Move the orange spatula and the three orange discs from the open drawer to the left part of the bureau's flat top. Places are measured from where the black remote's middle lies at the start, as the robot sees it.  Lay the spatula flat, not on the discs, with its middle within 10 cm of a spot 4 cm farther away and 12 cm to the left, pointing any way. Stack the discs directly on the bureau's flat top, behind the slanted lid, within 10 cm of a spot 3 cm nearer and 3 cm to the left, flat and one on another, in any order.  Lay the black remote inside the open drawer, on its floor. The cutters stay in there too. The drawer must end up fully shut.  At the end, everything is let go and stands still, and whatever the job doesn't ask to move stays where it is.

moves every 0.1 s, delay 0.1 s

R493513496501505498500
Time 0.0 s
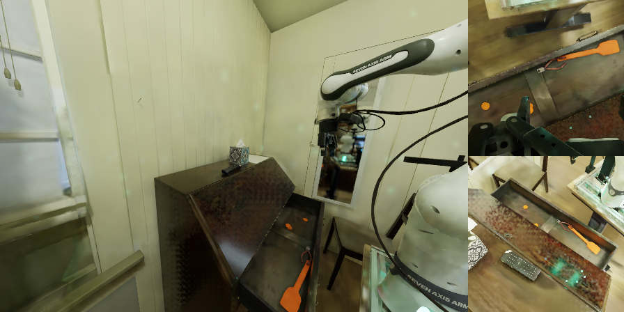C511 R614527401503598478417490445088e650455303

R487526492501511496500
R486525493502510496500
R483530491502512495493
R481533491503515494493
R481535490503516494494
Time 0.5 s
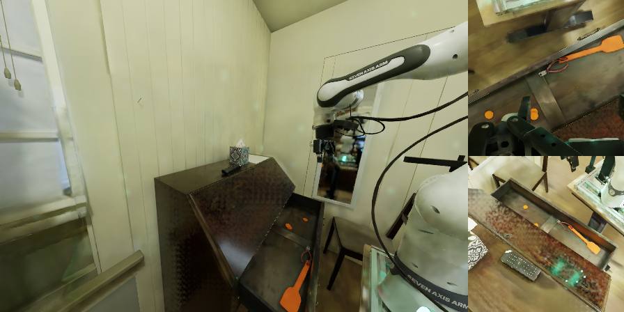C511 R609536399507597479411496455080e649455303

R479538489503517494500
R479540489503518494500
R480539489503518495500
R480540489503518494492
R479540489503519494492
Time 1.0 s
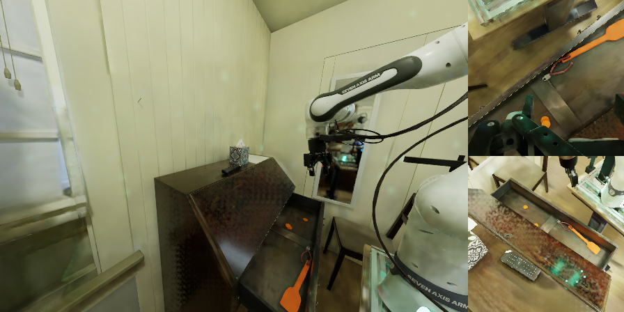C511 R602551394512597480404506473080e646455303

R480538490502518495493
R479539490502519494500
R479541490502519494500
R480539491502518494500
R480540491502518494492
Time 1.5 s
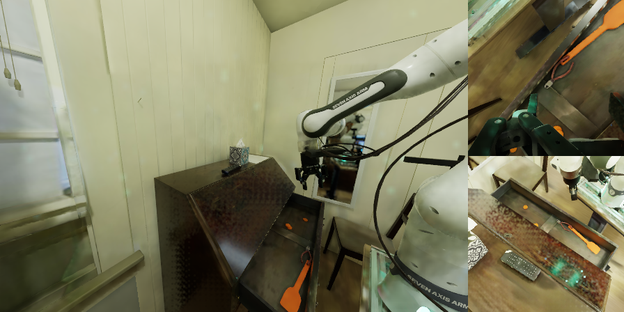C511 R594565389516597480401515494073e641453308

R479541490502519494492
R479539491502518494494
R478540490502519494500
R477541490502519494500
R478540490502518494500
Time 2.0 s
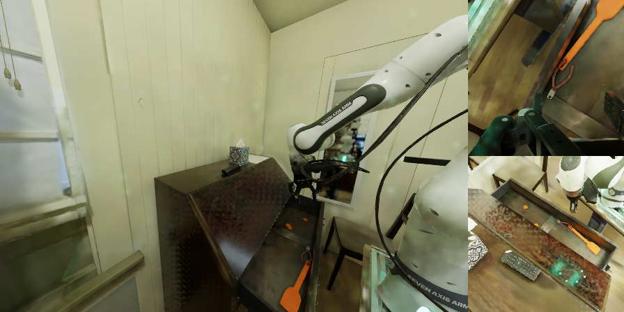C511 R587579385520596480404524516065e633452316

R477541489501518494492
R476542489501519494492
R476540489501518495493
R475541489501518494500
R474542489501519494500
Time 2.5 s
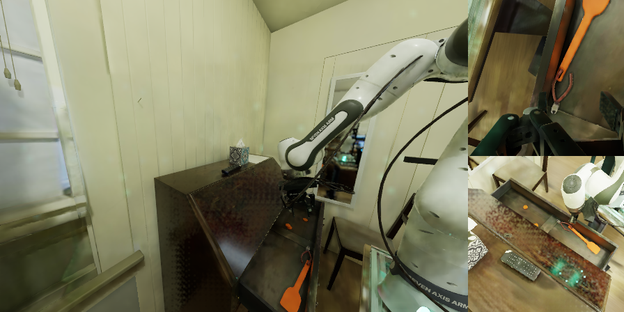C511 R580594380524595478412531536056e623453327

R473539490501518494500
R475541490501518494492
R476543490502519493492
R479541491502517493493
R483543491501515494500
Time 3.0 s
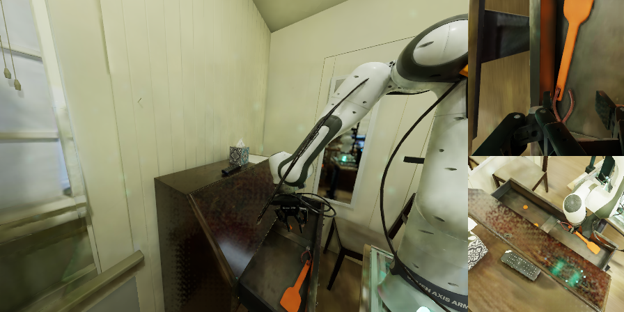C511 R573609375526593474425536555048e613457340

R486545492501513494500
R489545493502512495500
R493547492502508496500
R497546493501504497500
R500542494
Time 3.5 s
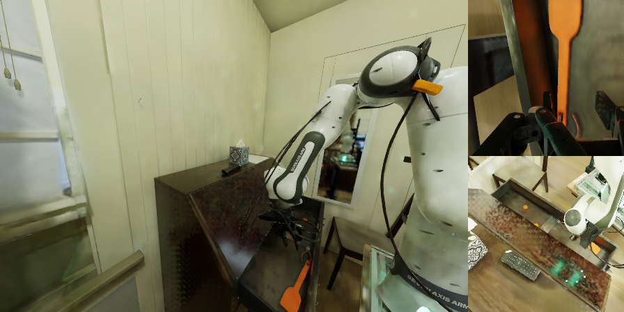C511 R570625370527592471435540565048e603464351

R501536497
R501530499
R502525501
R502520502
R502517503
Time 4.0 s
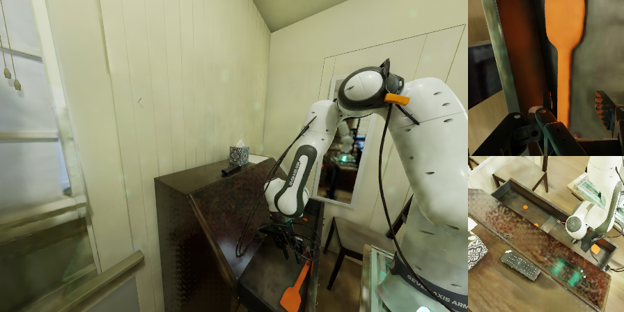C511 R571636366528591470436541565048e597470357

R501514503
R500511504
R501510503
R501510503
R502510503
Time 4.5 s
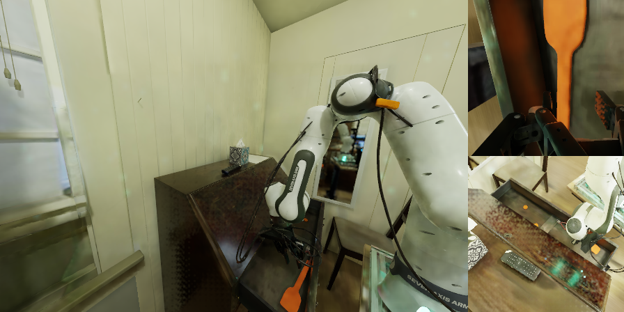C511 R572639366528591470436541565048e595473360

R502509504
R501506504
R500504505
R499503505
R499502506
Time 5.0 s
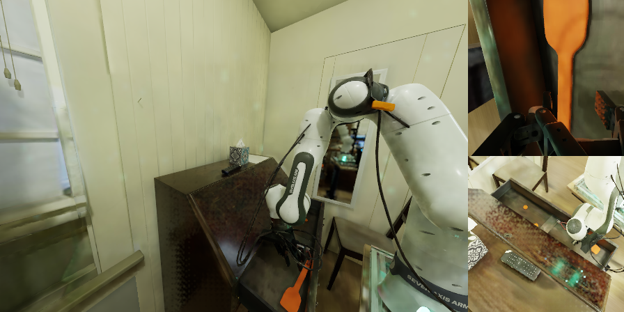C511 R573641365528591470436541565048e594474360

R499502506
R500502505
R500502503
hold
hold
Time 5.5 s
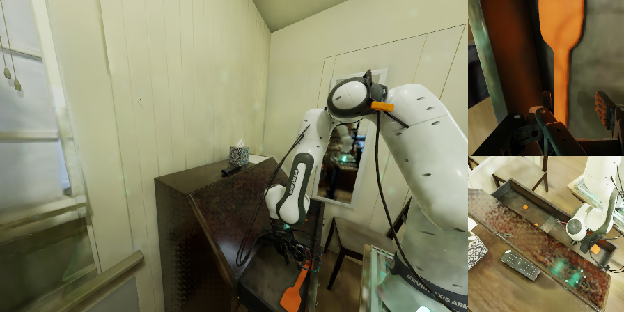C511 R573642367528592472436540565048e593474361

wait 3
R501502499
R502505498
R503506497
R503508496
R503509496
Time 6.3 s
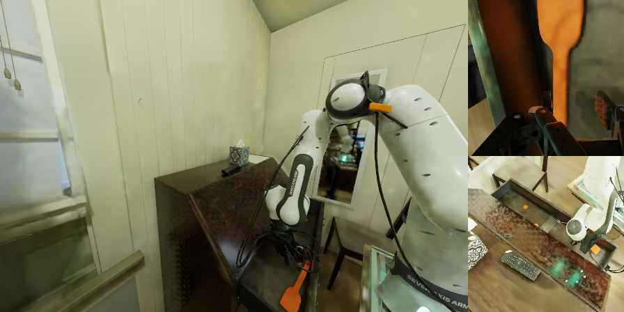C511 R573643366528592472436540565048e592475361

R503508496
R504508496
R504508497
R503508497
R503508497
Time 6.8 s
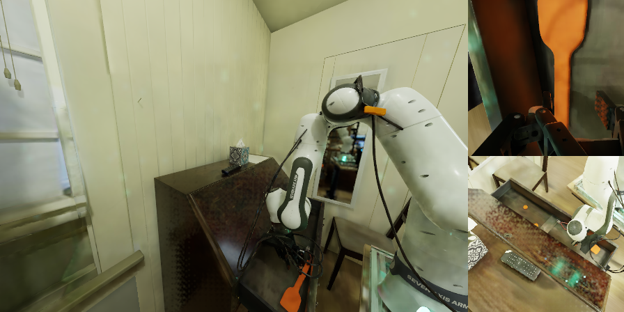C511 R574646365528592472436540565048e590477363

R503508496
R503508497
R503508497
R503508497
R503508497
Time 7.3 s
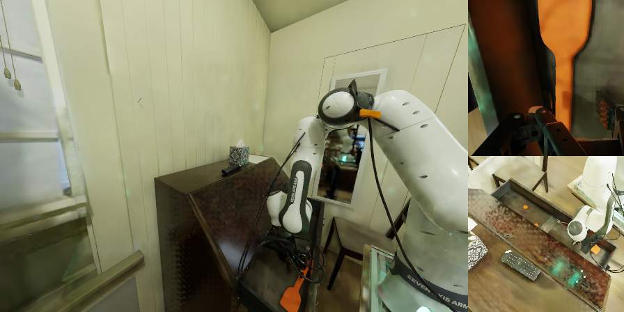C511 R575649364528592472436540565048e589480364

R503508497
R503509497
R502508497
R502509497
R502509498
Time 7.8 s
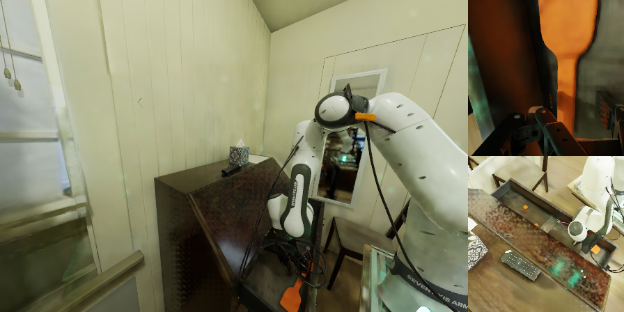C511 R576652363528592472436540565048e587482365

R502508498
R502507498
R502506498
R500500500
hold
R500499500
R500498500
hold
R500497500
R500496500
R500496500500500500489
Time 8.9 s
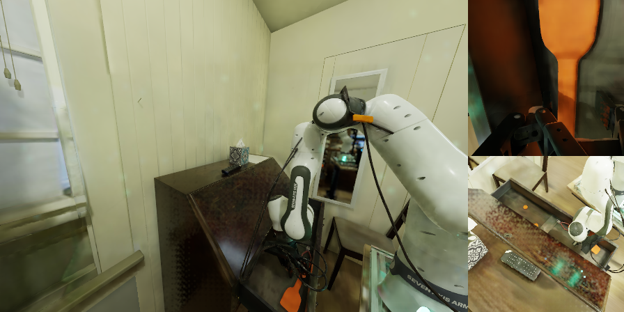C511 R576653363528592472436540565048e587483365

R500496500500500500489
R500496500500500500460
R500496500500500500463
R500496500500500500464
R500496500500500500475
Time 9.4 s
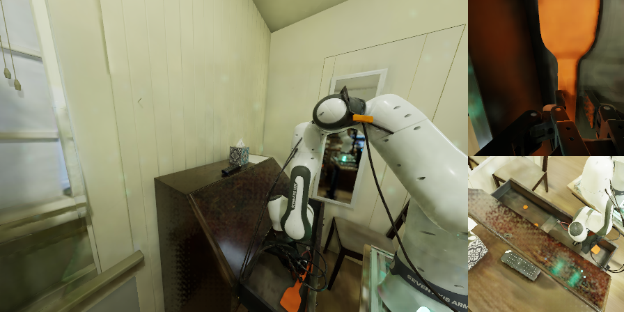C511 R576653363528592472436540565015e587483365

R500496500500500500485
R500496500500500500495
R501497499
R502498498
R503498497
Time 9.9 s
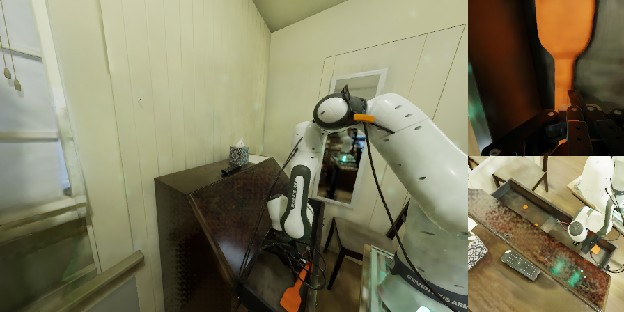C511 R576653363528592472435539565000e587482365

R502498497
R501499498
hold
hold
hold
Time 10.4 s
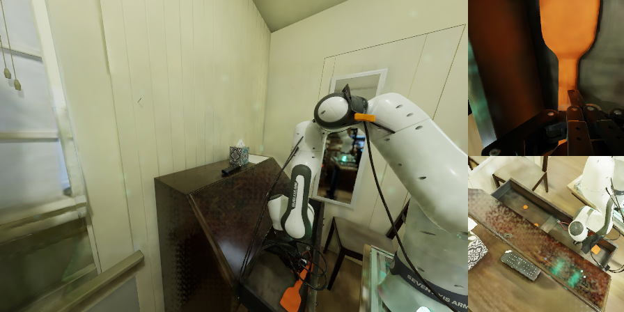C511 R576652363528592472435540565000e587482364

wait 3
R498494502500500500540
R496488504500500500540
R494483505500500500540
R492479506500500500534
R494484504500501501524
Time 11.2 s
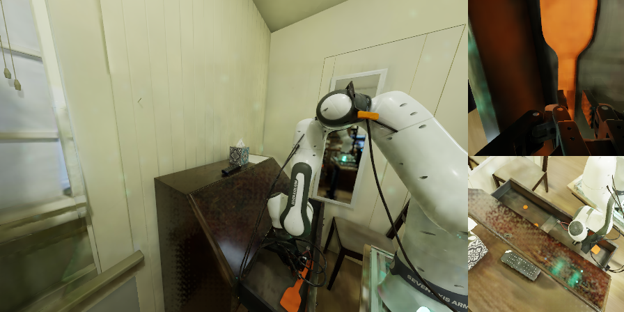C511 R575649364529592473435540565031e588480363

R496490502499501501514
R499496499499501501505
R500499497
R500501497
R499501498
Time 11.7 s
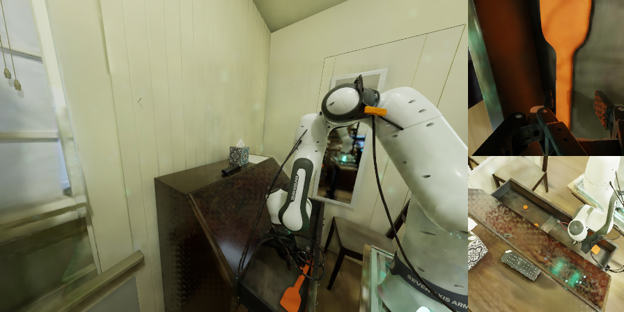C511 R575646365529592473435540565046e590477361

hold
hold
hold
hold
hold
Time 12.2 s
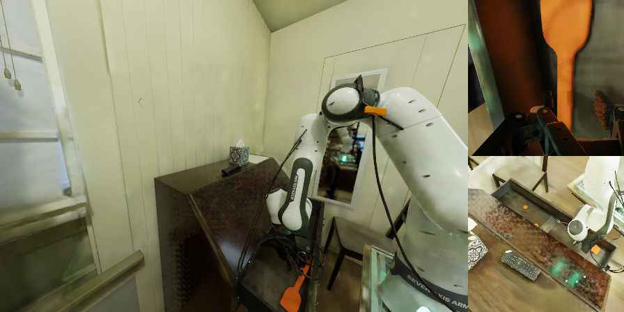C511 R574646365528592472436540565046e590477362

hold
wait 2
R500504499
R501507499
R501508499
R501511499
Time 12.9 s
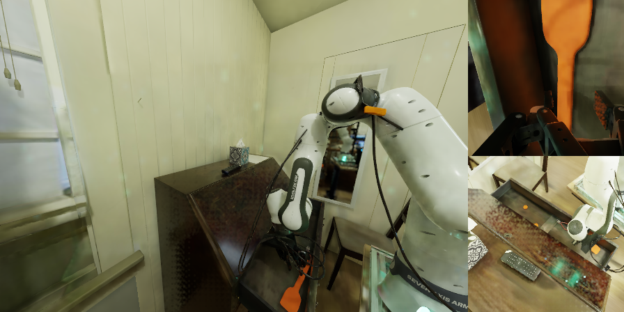C511 R575646364528592472436540565046e590477362

R501513499
R501514500
R502515500
R502515501
R501514502
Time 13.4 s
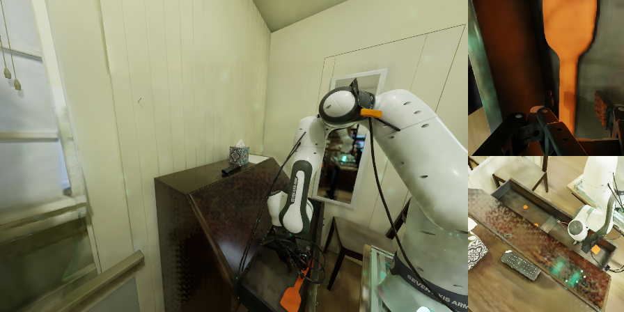C511 R575649363528591471436540565046e589479363

R502514502
R502515503
R502515503
R502515503
R502516503
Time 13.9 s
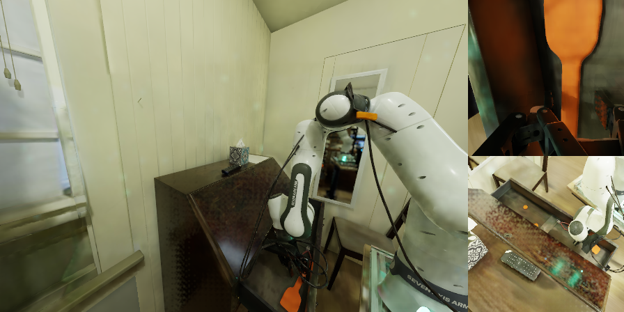C511 R576652362528591470436540565046e588481365

R502514505
R501513505
R501512505
R501511505
R501512505
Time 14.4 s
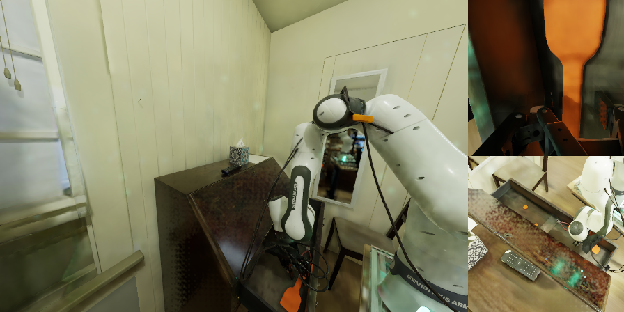C511 R577653361527591470436541565046e587483366

R500500500500500500500
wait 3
R500499500
R500498501
R499498501500500500491
R499498501500500500491
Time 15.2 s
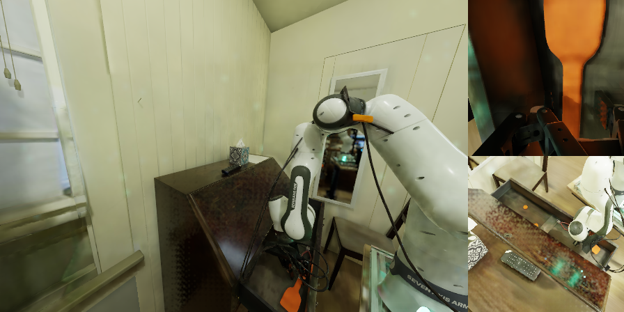C511 R577653361527591470436541565044e587483366

R499498501500500500460
R500498501500500500463
R500498501500500500465
R500498501500500500476
R500498501500500500486
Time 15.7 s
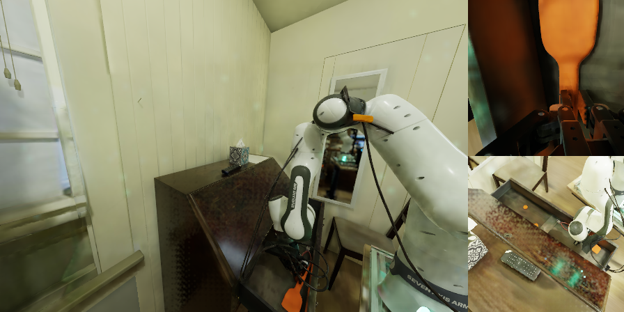C511 R576653361527591470436540565004e587483366

hold
hold
hold
hold
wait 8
R498494502500500500540
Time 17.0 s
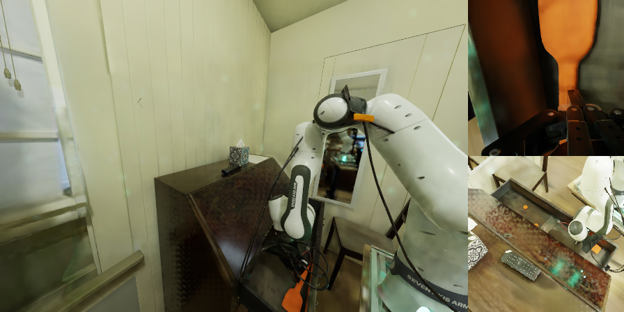C511 R576653361527591470436540565000e588482365

R496488504500500500540
R494482506500500500540
R493479507501500500534
R495484505501500500524
R498490503500500500515
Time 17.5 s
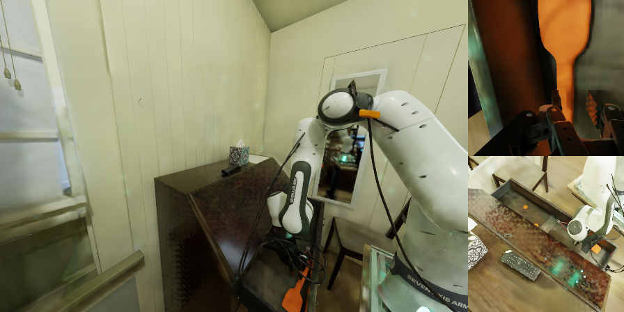C511 R575648363527591470436540565041e590479364

R500496500500500500505
hold
hold
hold
hold
